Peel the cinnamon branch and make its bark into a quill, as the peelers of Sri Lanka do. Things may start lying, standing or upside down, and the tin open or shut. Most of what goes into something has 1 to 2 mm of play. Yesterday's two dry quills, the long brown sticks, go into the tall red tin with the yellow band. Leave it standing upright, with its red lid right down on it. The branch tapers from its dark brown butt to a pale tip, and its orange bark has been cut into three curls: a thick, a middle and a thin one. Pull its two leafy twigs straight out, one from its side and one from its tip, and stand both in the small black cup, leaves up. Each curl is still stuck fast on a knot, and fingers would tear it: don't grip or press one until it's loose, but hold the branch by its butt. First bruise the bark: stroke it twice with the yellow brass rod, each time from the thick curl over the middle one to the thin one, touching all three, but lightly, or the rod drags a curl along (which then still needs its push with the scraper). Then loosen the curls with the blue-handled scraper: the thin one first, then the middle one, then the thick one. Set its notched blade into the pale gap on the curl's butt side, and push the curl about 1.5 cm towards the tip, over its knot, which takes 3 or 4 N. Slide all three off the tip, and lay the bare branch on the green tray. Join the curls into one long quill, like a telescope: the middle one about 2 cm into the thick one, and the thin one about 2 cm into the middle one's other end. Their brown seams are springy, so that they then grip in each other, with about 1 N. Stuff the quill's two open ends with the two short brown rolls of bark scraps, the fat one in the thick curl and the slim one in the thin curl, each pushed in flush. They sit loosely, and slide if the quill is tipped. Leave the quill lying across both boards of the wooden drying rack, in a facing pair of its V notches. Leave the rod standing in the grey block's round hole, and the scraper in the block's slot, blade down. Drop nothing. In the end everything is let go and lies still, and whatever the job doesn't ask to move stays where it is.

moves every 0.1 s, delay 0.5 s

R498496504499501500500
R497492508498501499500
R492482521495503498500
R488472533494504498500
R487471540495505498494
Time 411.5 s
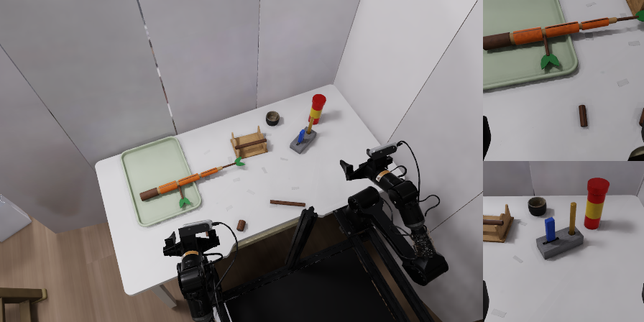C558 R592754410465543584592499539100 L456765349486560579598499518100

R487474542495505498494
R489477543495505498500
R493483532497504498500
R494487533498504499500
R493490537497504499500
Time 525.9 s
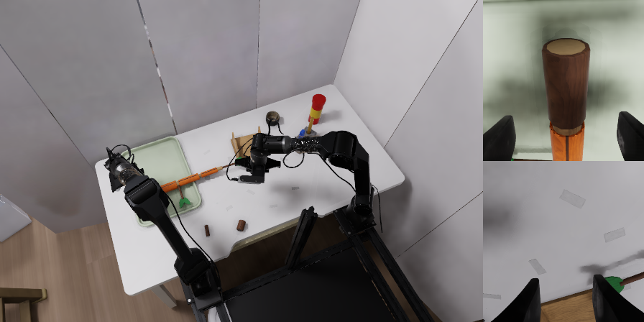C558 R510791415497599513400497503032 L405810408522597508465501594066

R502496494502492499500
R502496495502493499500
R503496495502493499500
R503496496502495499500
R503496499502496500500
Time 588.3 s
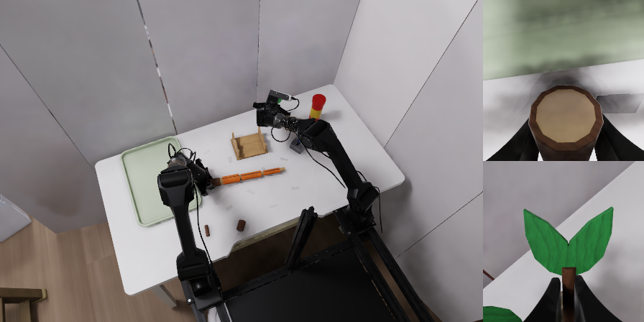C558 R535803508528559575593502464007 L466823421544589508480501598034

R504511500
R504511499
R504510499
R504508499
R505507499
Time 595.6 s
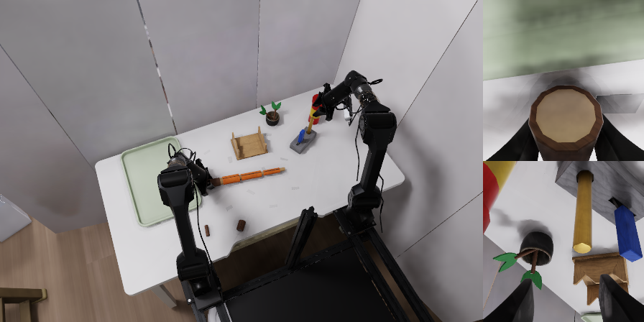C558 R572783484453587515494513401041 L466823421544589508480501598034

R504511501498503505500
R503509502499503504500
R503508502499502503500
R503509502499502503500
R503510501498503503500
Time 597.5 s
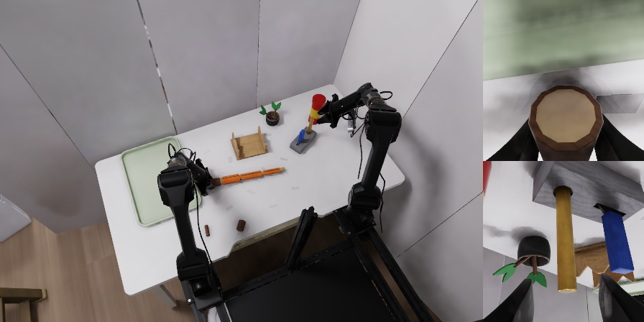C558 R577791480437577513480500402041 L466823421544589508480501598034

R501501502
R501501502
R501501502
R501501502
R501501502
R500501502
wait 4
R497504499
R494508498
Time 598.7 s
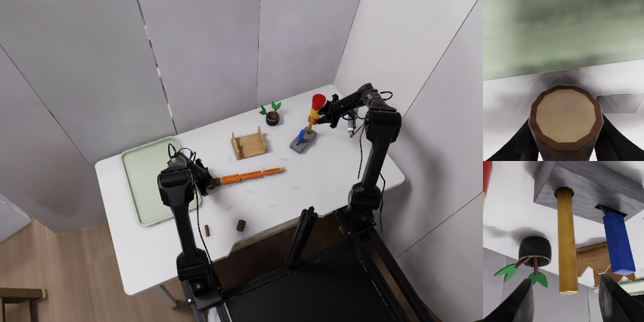C558 R577791481437577513480500402041 L466823421544589508480501598034

R489514497
R487516497
R485516497
R486513498500499500494
R488511499500500500494
R490509499
R491508499
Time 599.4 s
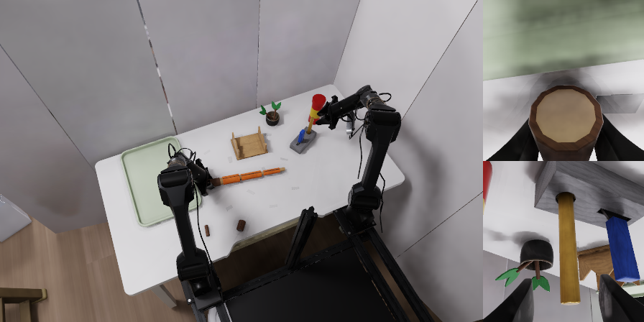C558 R576794481437577514478500402041 L466823421544589508480501598034

R492507499
R492507499
R492507499
R493505499
R495503499
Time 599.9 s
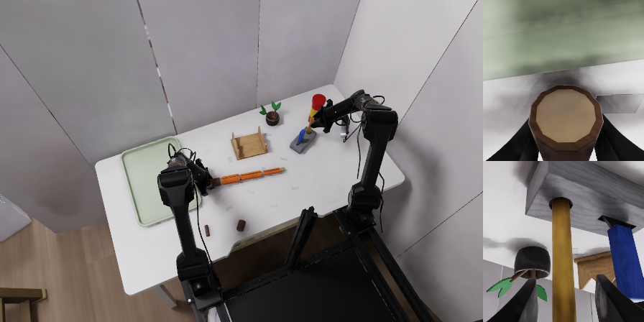C558 R572799480437577514478500403036 L466823421544589508480501598034

R496501498
R497501498
R497500498
R497500498
R497500498
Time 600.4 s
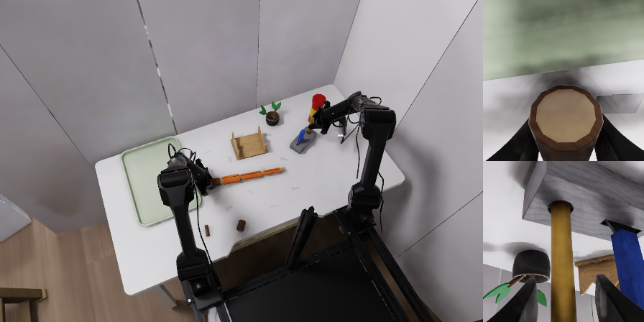C558 R571801481438577515478500403036 L466823421544589508480501598034

R497500498
R497500498
R497500498
R498500499
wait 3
R500500500500499500471
R500500500500499500471
R500500500500499500484
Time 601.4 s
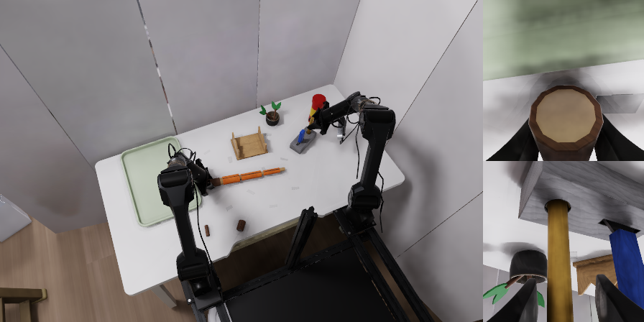C558 R570802480437577514478500402036 L466823421544589508480501598034

R499500499499499500493
R499500499499499500493
R499500499499499500493
R499499499
R499498500
R499496501
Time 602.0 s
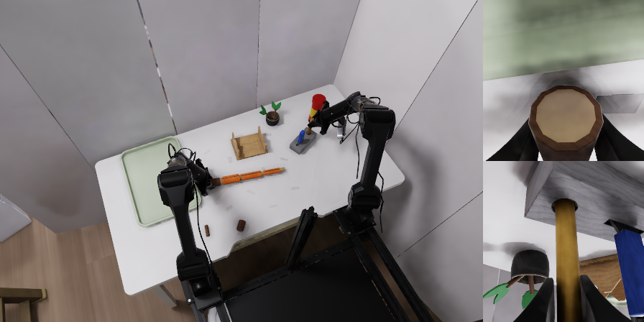C558 R570802481438577515478501402015 L466823421544589508480501598034

R499494502
R499491503
R499487504
R500484503
R500481503
R500479503
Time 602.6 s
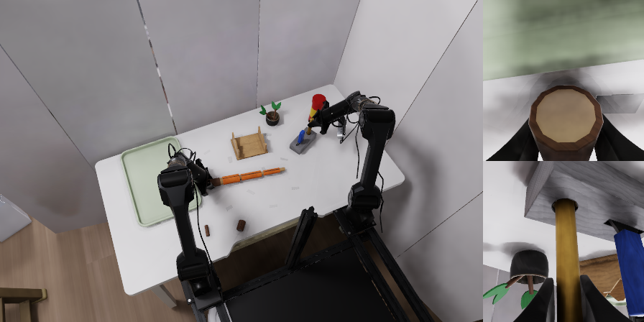C558 R570802481438577514479500402015 L466823421544589508480501598034

R500476503
R499473503
R499471502
R494472503505498500490
R488474503507496499490
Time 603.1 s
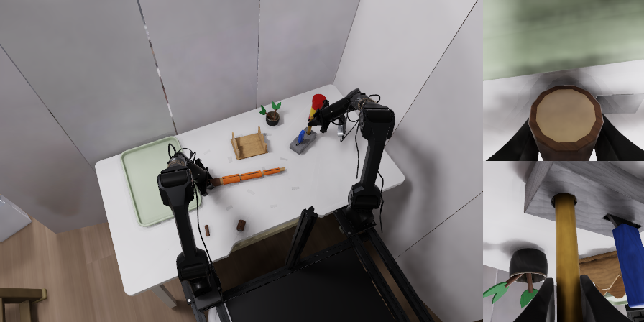C558 R570800481438577512479498402015 L466823421544589508480501598034

R477479505511492497490
R469483506515489496490
R462487507519487495490
R459489508522486494490
R473489508517490496490
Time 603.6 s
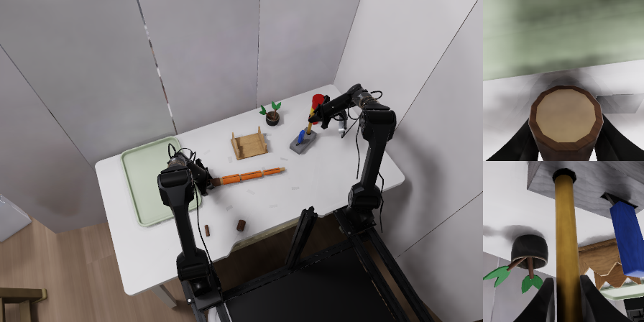C558 R569794482438577512480499402015 L466823421544589508480501598034

R472489506516490496490
R469489505518489496490
R476489506516492497490
R471487504517490497490
R467486502518489497490
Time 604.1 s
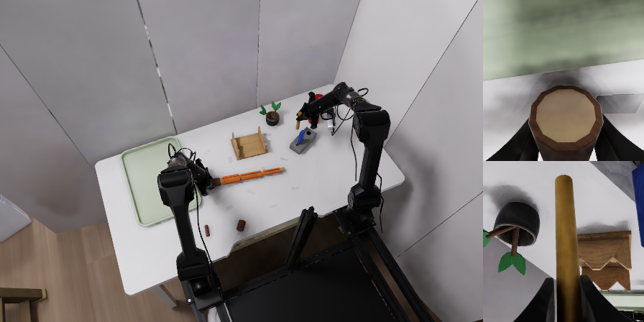C558 R556792482440579514496514401015 L466823421544589508480501598034

R474487503515491498490
R470486501517490498490
R467484500519489498490
R475485503517492498490
R470483499518491499490
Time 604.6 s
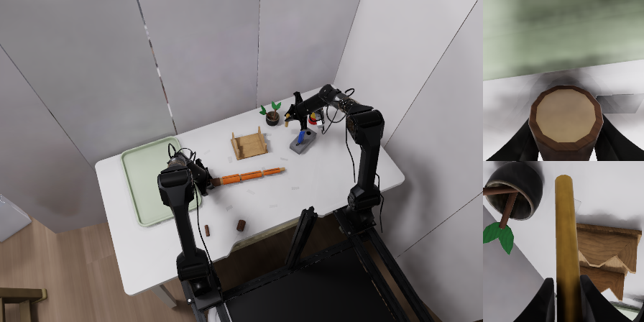C558 R543792481441579518514532406015 L466823421544589508480501598034

R467482497519489499490
R474482500517492499490
R469480497518491500490
R466479495519490500490
R473480498517492500490
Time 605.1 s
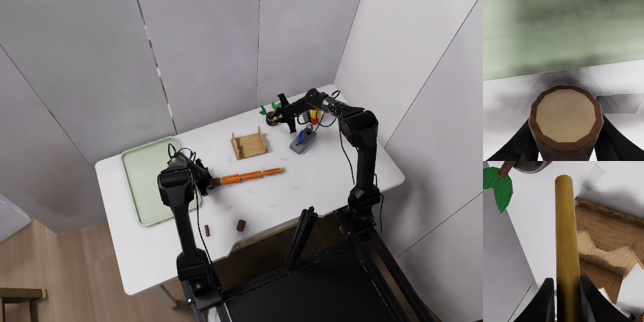C558 R530791479441578521529545416015 L466823421544589508480501598034

R470479495518491501490
R467479494520489502490
R475480499518492502490
R472481495519492502490
R470483492521491501490
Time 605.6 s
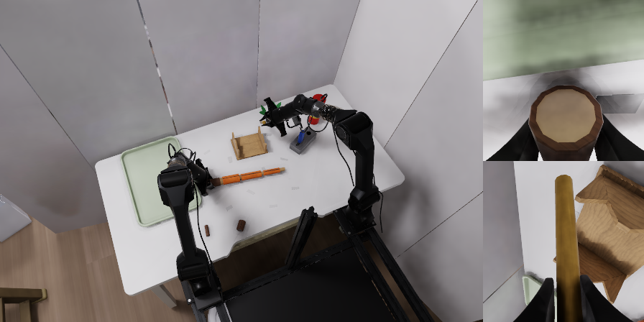C558 R517790475440575526544559432015 L466823421544589508480501598034

R466484488524489500490
R464484484525488499490
R467486483525489498490
R470488483525490496490
R474489482525491495490
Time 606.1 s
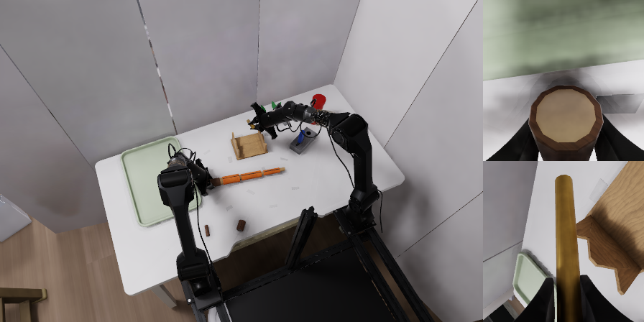C558 R505788470435570530553570452015 L466823421544589508480501598034

R476490480525491494490
R480492479526490492490
R482493479526490491490
R486494479525491489490
R489495478524492488490
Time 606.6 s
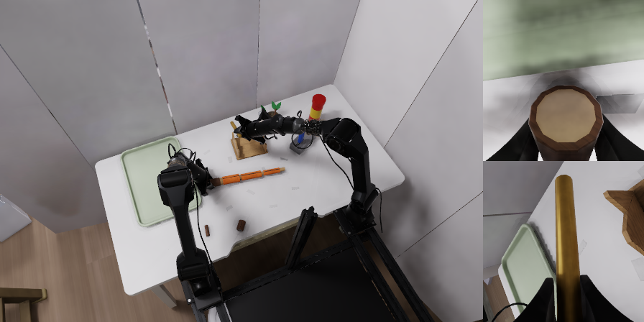C558 R491787461432564536562576481015 L466823421544589508480501598034

R494496478523493487490
R498498477522493486490
R501499477521493485490
R502500477520493484490
R505502477519493483490
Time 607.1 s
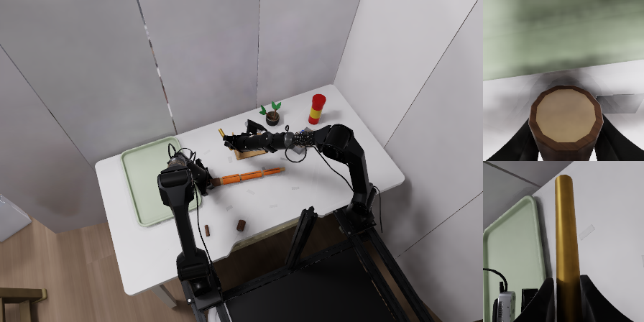C558 R482789447433561543572567518015 L466823421544589508480501598034

R507505477519493483490
R509511476517494484490
R510517476515495485490
R509513483512496489490
R508514486510497491490
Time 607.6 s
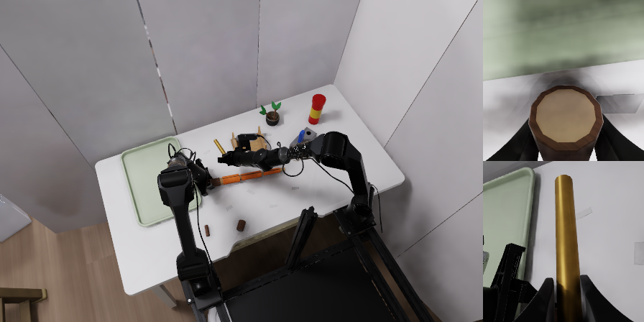C558 R480793435440563550580543542015 L466823421544589508480501598034

R507514489509499493490
R506513491510499494490
R504510492509499496490
R502501498507500499490
R501498501506500500490
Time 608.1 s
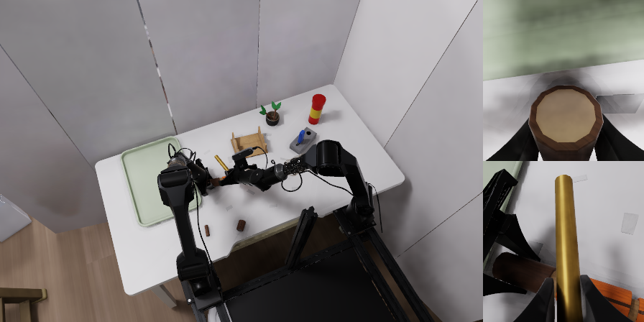C558 R483802422448566554581517556015 L466823421544589508480501598034

R500497503506500501490
R500498503506500500490
R500499502505500500490
R500498502505501501490
R499496503505501501490
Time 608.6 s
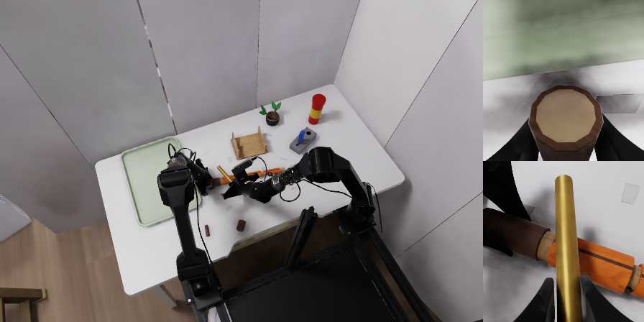C558 R485810416453568557580506559015 L466823421544589508480501598034

R499496504505501502490
R499496506504501502490
R498494506504501502490
R499493506504500502490
R499493506503500501490
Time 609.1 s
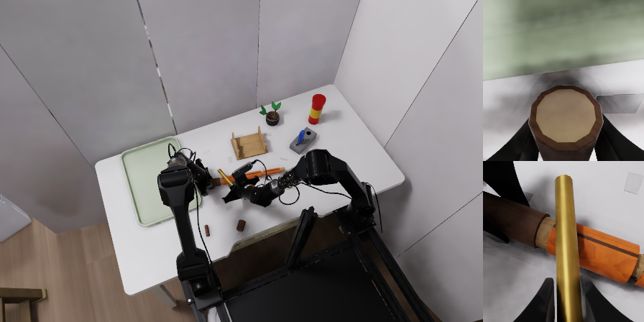C558 R486814415454568558580503560015 L466823421544589508480501598034

R499493506503501501490
R499493506503501501490
R499493506503501501490
R499493506503501501490
R499492506503501501490
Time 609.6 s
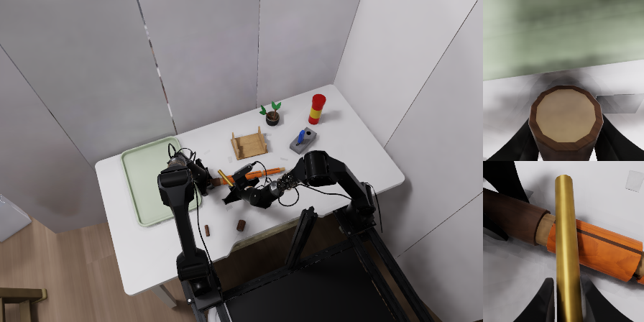C558 R486815415454567559580502560015 L466823421544589508480501598034

R499493506503501501490
R499493506503501501490
R499493506503501501490
R499492506503501501490
R499492506503501501490
R499493505503501501490
R499493505503501502490
R499493505503501502490
R499493505
R499493505
R499493505
R499493504
R499493504
R499493504
R499494503
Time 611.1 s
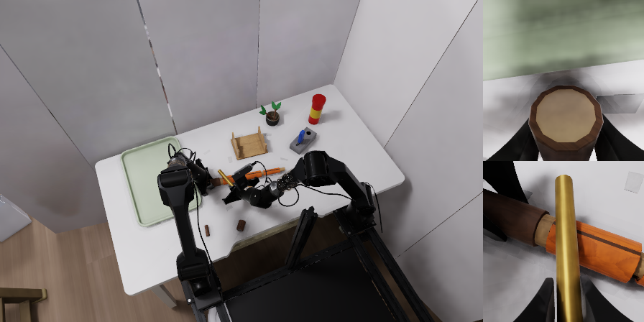C558 R486815415454566559580502560015 L466823421544589508480501598034

R499494503
R499494503
R499494503
R499494503
R499494503
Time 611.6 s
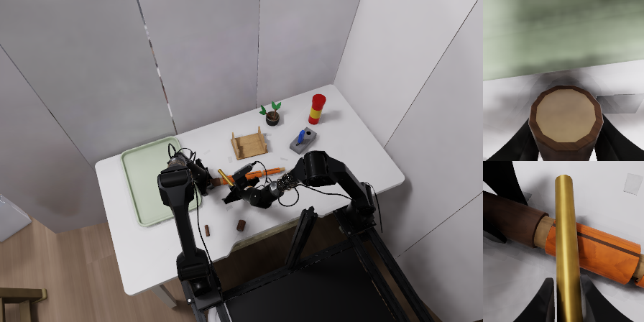C558 R486815415454566560580502560015 L466823421544589508480501598034

R499495502
R499496501
R499496501
R499496501
R499496501
R499496501
R499498502
R499499502
R499501502
R499502503
R499504503
R499506503
R499506503
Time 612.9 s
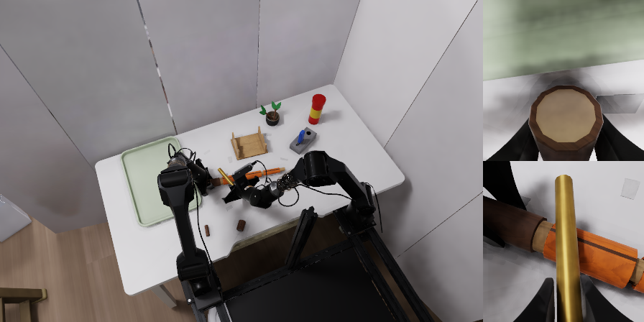C558 R486814416454564561580501560015 L466823421544589508480501598034

R498506504
R497505505
R497505505
R498506505
R499508505
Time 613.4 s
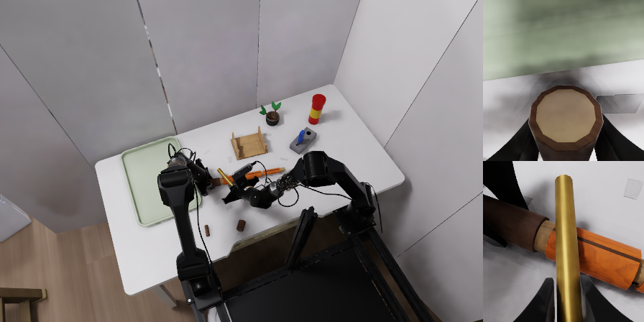C558 R486815416453564561579501561015 L466823421544589508480501598034

R499509504
R499510504
R500510504
R500500500500500500490
R500500500
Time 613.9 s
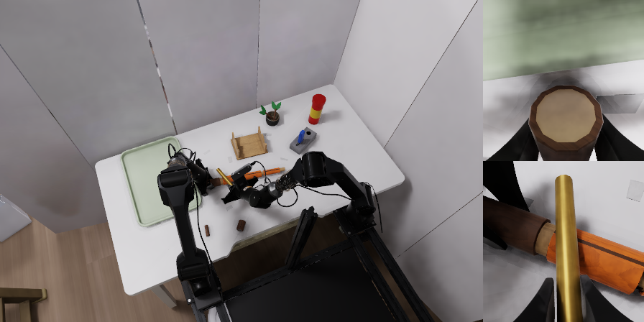C558 R485815417452563561579501561015 L466823421544589508480501598034

hold
hold
R506501504499501499490
R511500506498502498490
R519501507497502498490
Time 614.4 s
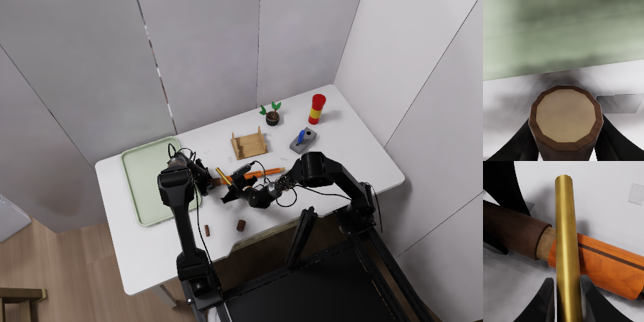C558 R484816417452562561579501561015 L466823421544589508480501598034

R524501508497501498490
R527500508
R526498507
R524494506
R523491505
R523494506
R523500506
R523507506
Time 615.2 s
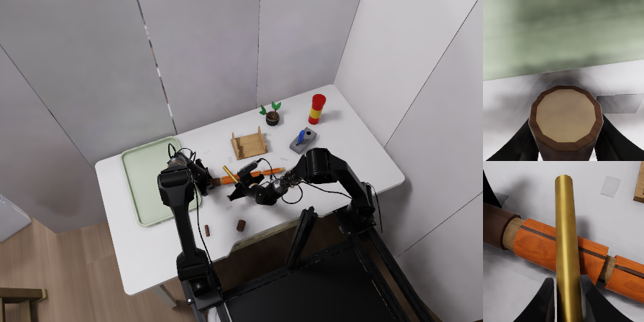C558 R491815419454564561580500560015 L466823421544589508480501598034

R522511506
R523510507
R523508508
R525506508
R528505508
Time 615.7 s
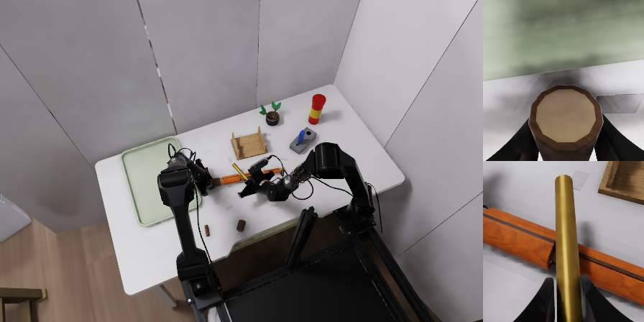C558 R502814421454565560580500560015 L466823421544589508480501598034

R530501508
R530497508
R530494507
R529493507
R527497507
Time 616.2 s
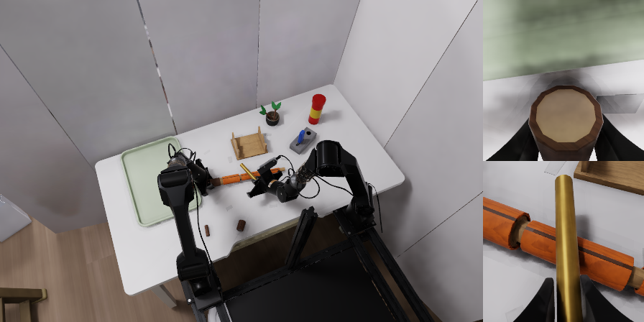C558 R510817423452564560579501561015 L466823421544589508480501598034

R525502508
R524508508
R523511508
R524510508
R526508508501502500490
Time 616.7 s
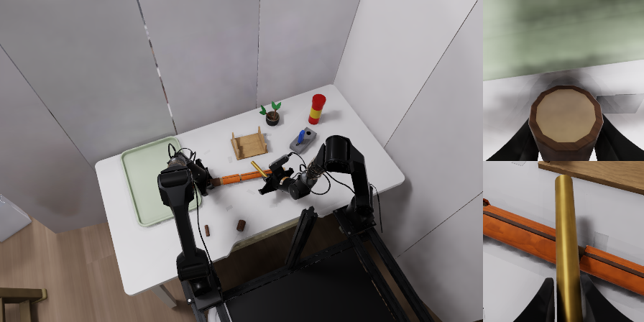C558 R522815425454566559579501561015 L466823421544589508480501598034

R524501507
R523496505
R517488503
R511481503
R494481499
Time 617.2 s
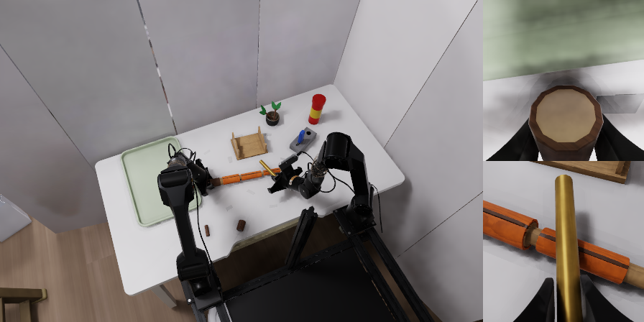C558 R530817427452565560579502561015 L466823421544589508480501598034

R482484497
R469490494
R461493492
R459495491
R459499490
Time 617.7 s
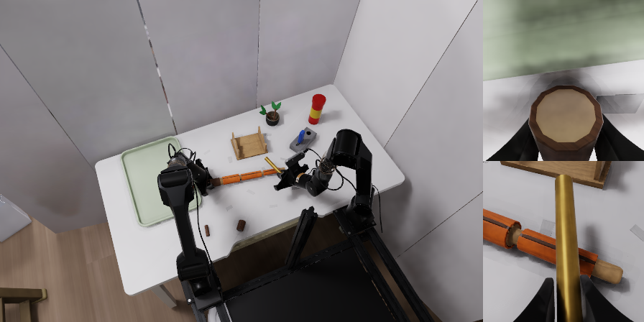C558 R535813428452564560579503561015 L466823421544589508480501598034

R460502489
R459502489
R471503492
R470502492
R467502491
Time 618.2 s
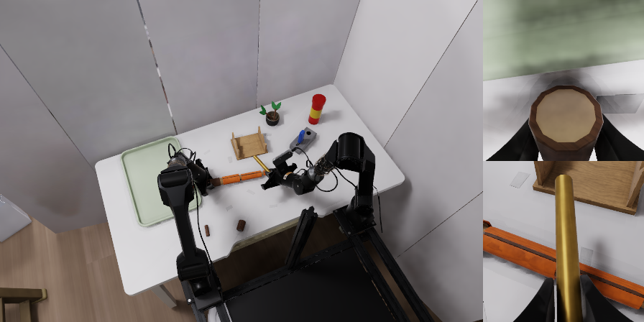C558 R523808427453563561580502560015 L466823421544589508480501598034

R459502489
R469502490
R469503490
R466504490
R464504490
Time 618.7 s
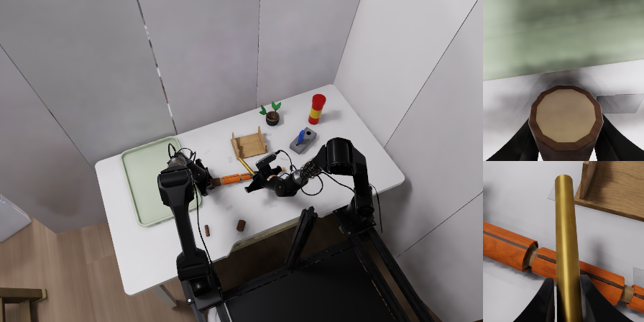C558 R506807423454564562581501559015 L466823421544589508480501598034

R469508490499499500490
R475512492
R487517496
R497519498
R509517501
